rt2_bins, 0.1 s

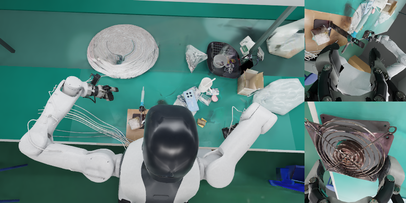R 217 -548 33, -25 -3 -97, 96 11 -25, 110. L 399 269 293, 15 -77 -62, 39 -53 75, 52. Camera 20 40 1330, 31 0 -95, 4 -100 1

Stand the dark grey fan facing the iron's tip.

0 126 128 128 128 128 127 24 128 128 128 128 128 128 144
